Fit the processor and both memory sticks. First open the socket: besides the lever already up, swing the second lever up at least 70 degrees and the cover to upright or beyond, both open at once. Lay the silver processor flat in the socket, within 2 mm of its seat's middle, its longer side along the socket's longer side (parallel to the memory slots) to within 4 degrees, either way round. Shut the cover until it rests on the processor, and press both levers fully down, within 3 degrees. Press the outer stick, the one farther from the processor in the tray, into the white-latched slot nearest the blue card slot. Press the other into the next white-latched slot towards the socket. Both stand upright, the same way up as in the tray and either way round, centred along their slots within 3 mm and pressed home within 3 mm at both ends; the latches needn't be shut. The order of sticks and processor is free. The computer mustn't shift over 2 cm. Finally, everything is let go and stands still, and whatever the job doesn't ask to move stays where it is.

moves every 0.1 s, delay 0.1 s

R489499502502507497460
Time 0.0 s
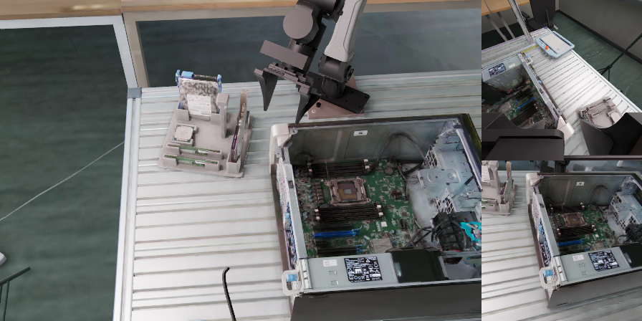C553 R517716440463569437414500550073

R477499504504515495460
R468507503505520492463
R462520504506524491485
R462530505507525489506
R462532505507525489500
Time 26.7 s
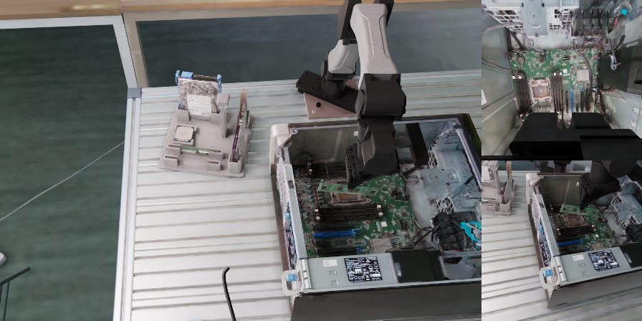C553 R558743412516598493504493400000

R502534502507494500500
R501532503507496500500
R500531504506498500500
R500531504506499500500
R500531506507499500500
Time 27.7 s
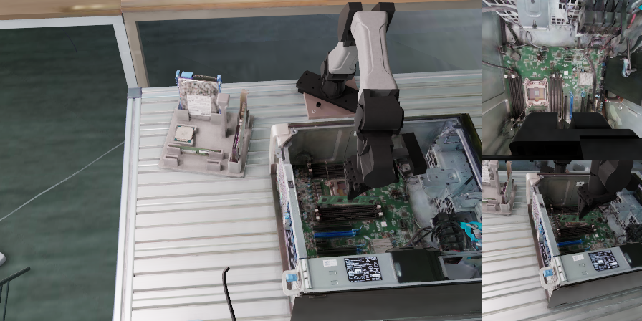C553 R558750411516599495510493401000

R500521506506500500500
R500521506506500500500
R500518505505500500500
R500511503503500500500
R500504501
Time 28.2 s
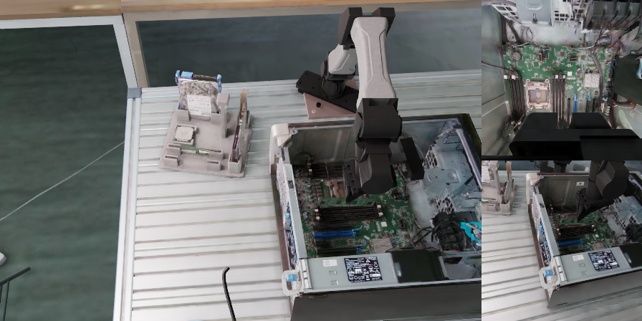C553 R558755412516599499510498401000

hold
hold
R503503498499500501500
R505505497499501503500
R505506498499502504500
R502507500500502504500
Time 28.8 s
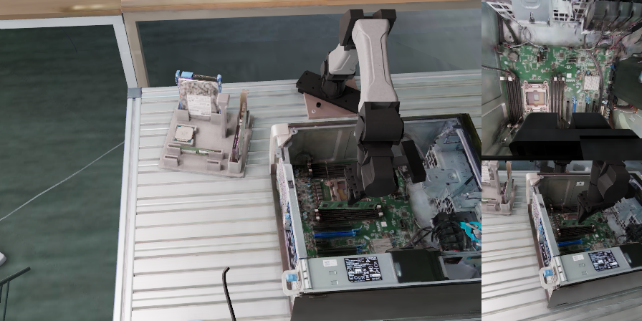C553 R560757411516599498512496401000

R498508502500503504500
R496508502501504503500
R496507502501504503500
R497504501500503502500
R497502502501503502500
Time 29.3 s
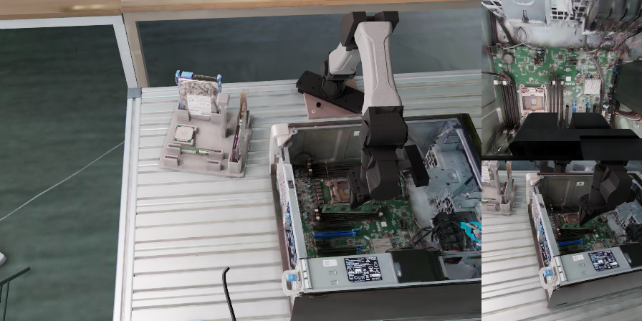C553 R561760411515599497512496401000

R496501502501503502500
R496500501500503502500
R497500501501502502500
R496500501501502502500
R497499501
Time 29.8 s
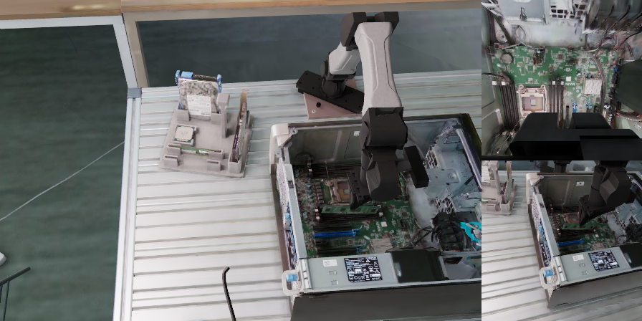C553 R561760411514599497511496401000

R498499501
R499498500
hold
hold
R500498499
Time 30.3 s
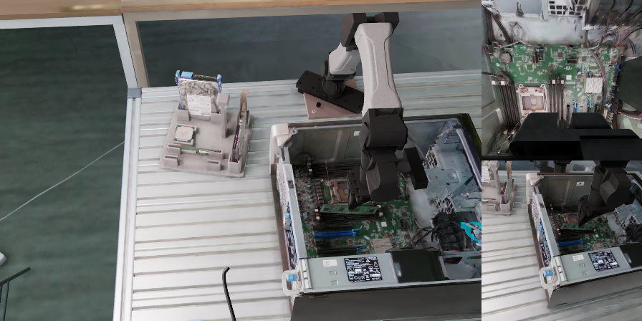C553 R561761411513599498510496401000

R500498498
R500498498
R500498498
R500498498
R500498498
R500499498
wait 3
R500502501
R500505501
R500507503
R500509503
R500510504
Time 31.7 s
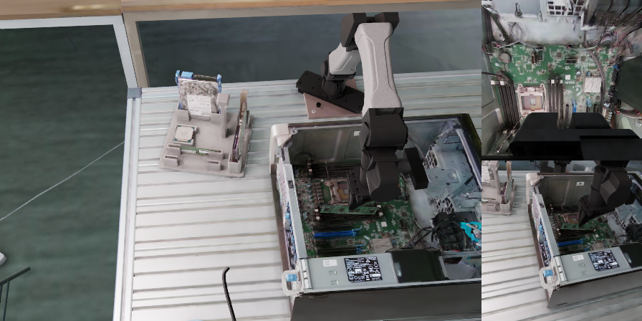C553 R561760410513599497510495401000

R500510506
R500509507
R500508507
R500508507
R500506505
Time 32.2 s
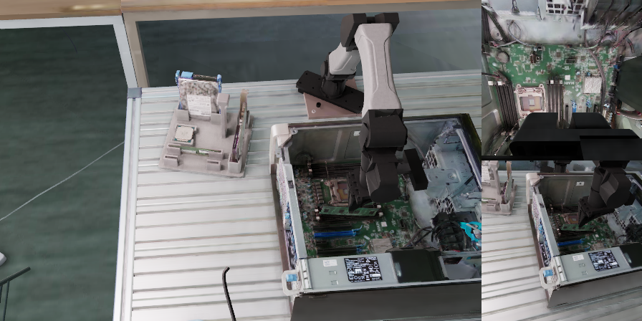C553 R561762411513599497510496401000

R500503502
hold
hold
hold
hold
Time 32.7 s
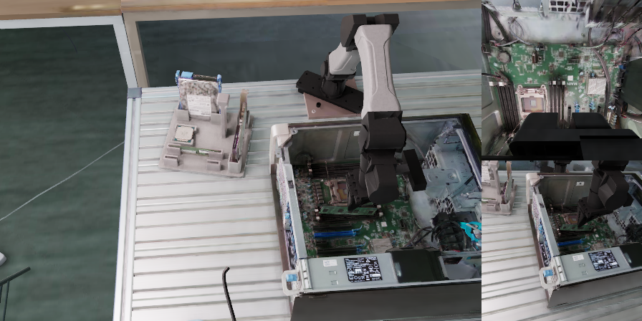C553 R561763412513599498510497401000

hold
R500500499
R500501499
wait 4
R503501500
R505502500
R507502500
R507503501
R506503501
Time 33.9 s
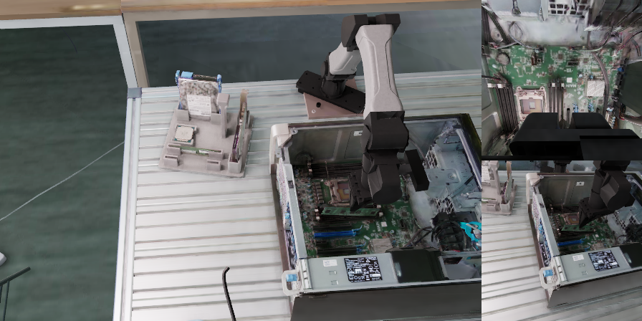C553 R562763411513599498511496401000

R505503501
R503502501
R502502501
R501502501
R501502501
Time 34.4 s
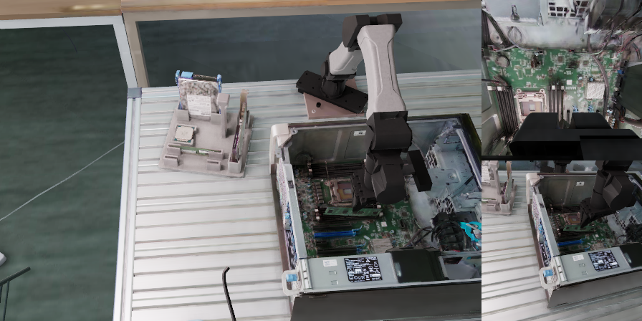C553 R563763411512599497511496401000

R501502501
R501502501
hold
hold
hold
hold
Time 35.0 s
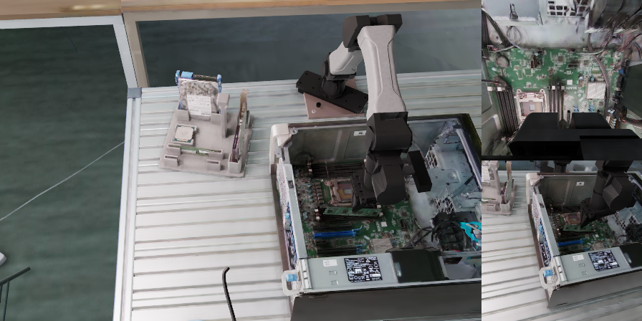C553 R563764411512599498510497401000

hold
R501502500
R501504500501501499500
R500506500
R500507500502500499500
R501504500
R501503500
R502501499
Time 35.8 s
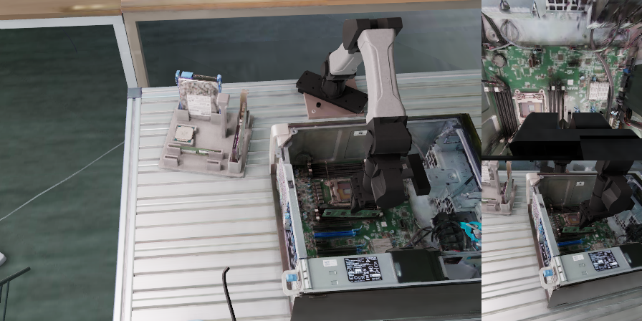C553 R563766412511599499510498400000

R502500499
R503500499
R502500499
R503500499
R503499499
R503499498
R503498498
R503498498
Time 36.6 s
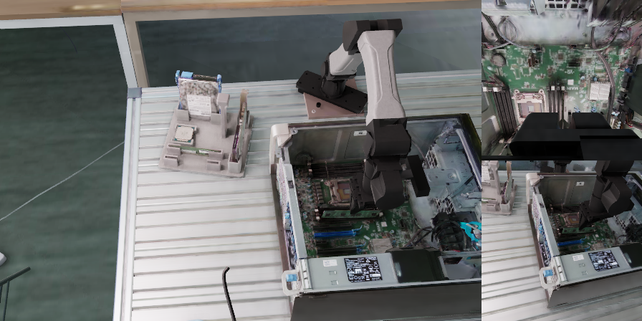C553 R562766411511599500509499400000

R503498499
R503498499
R503498499
R503500499
R502502498
R502504499501500499500
R502506500
R502507500
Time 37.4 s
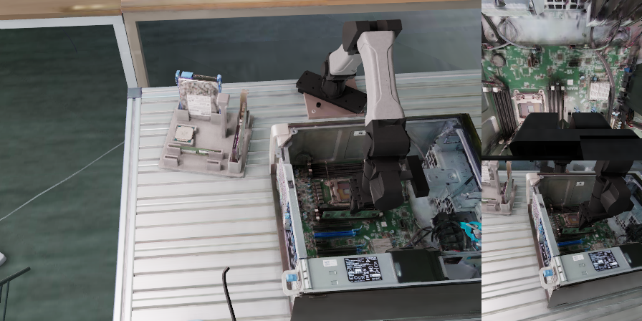C553 R562766411512599500509499400000

R503507500
R502506500
R502506500
R502505500
R503505500
R502505500
R502504500
R502503501
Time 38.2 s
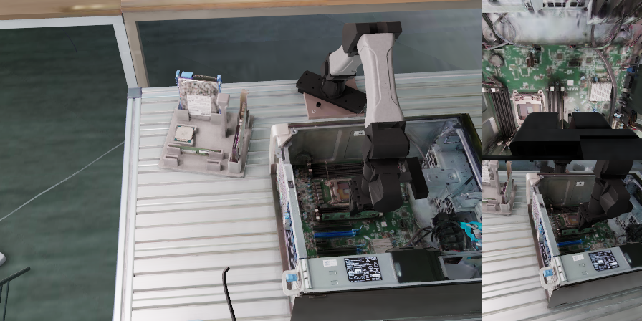C553 R562768411512599501509500400000

R503503501
R502502501
R502502501
R502502501
R502502501
R502502501
R502502502
R502502502
R502502502
R502501502
R502501502
R502501502501500500519
R502501502501500500519
R500501502501500501516
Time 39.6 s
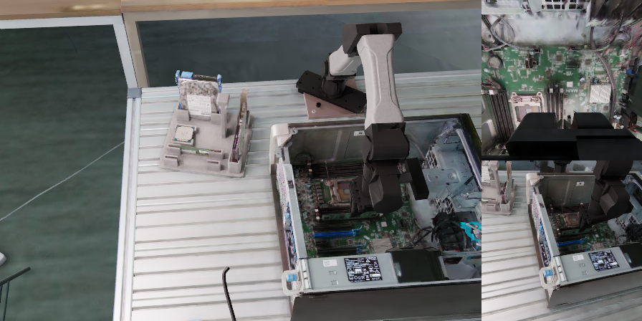C553 R565769411515599501510499400013

R488498502501501505500
R482497501500502506500
R484497500500502506500
R486497500500501506500
R489497500500501504500
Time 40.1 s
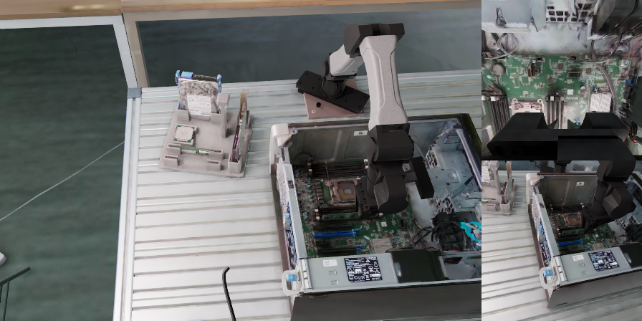C553 R567769411516599501511500401020

R491492498
R494486497499501500500
R498481495
R500477492496500499500
R502475493497500499500
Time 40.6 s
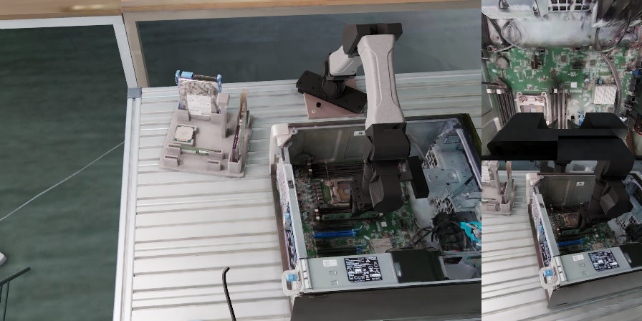C553 R563768413513599504509503400020

R502472493496500499500
R502476491495500499500
R502482492495500499500
R502485492495500499500
R502485492495500499500
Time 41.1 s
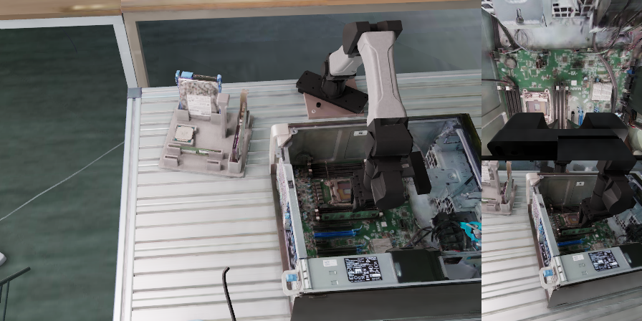C553 R563764413513599506509505401020

R502485492495500499500
R502486492495500499500
R502488493496500499500
R502490496497500499500
R501492498
R501494499
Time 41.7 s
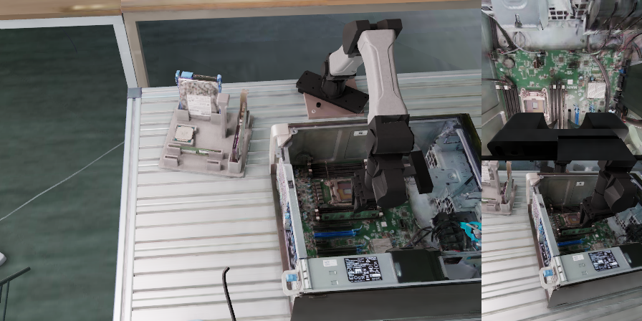C553 R563762412513599503509502400020

R501496500
hold
hold
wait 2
R489499508499499504490
R478498516498499508490
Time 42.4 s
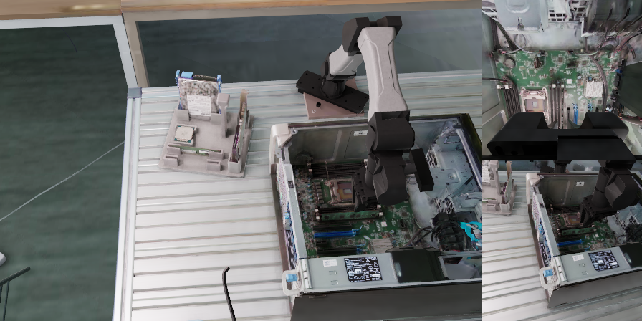C553 R563760411513599502509500400016

R478499517499499508500
R476507517500499508505
R478515516501499507500
R479519519503499507500
R483519515503498506500
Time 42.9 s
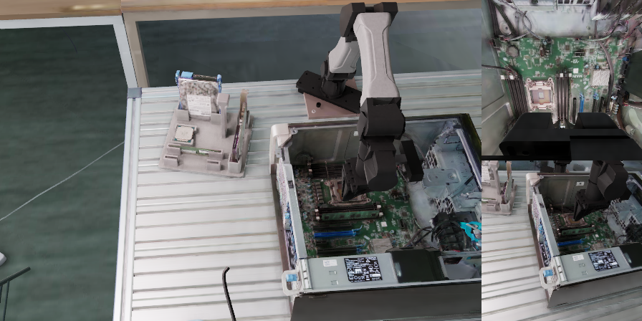C553 R556759417506600497508497400009

R488518511502498505500
R491517509502498503500
R492515509503498503500
R494515508503498502500
R495515506502498502500
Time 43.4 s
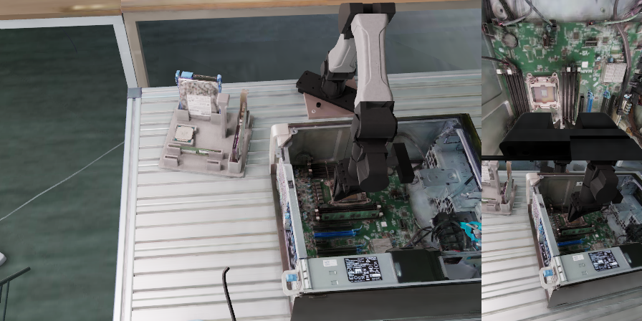C553 R553763419503600498508497400009

R496517506502498501500
R496516506503498501500
R497514506503499501500
R497512506503499501500
R498512506503499501500
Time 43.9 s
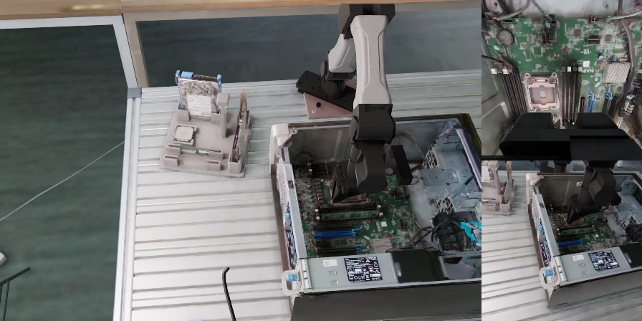C553 R552765419502600497508496400009

R497512507503499501500
R497512507503499501500
R497512507503499501500
R498509505503499501500
R498506503
R499505501
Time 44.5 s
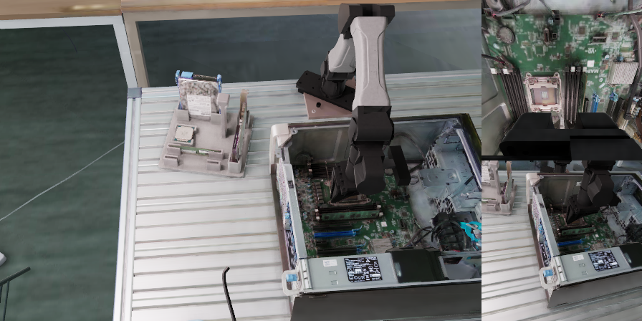C553 R552767420502600498509498400009

R499505501
R500504501
R500504501
R500504501
R500504501
R500503501
R500502501
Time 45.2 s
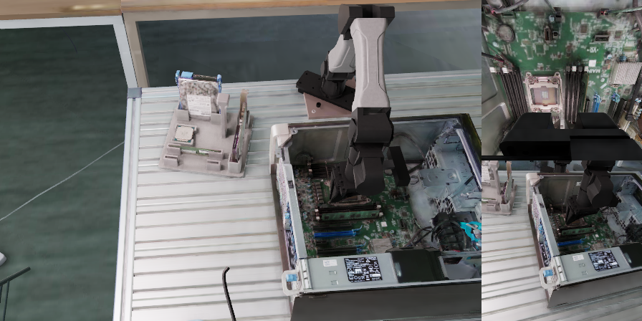C553 R552767420501600499509499400009

hold
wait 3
R501503500
R501506500501500500500
R500506500
R500507500
